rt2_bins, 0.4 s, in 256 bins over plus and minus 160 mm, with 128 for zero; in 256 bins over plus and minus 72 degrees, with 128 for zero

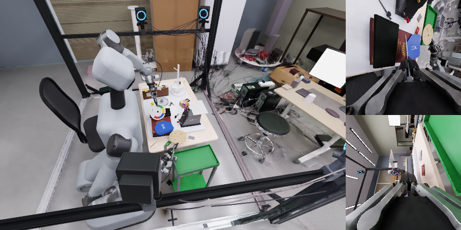R 328 10 64, 75 67 -1, -1 0 -100, 3. L 230 357 184, 11 -57 -81, 16 -80 58, 3. Camera 126 -650 1070, 17 68 -71, 97 -23 1

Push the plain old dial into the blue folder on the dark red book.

0 117 133 124 128 128 131 255 129 123 113 129 121 132 255
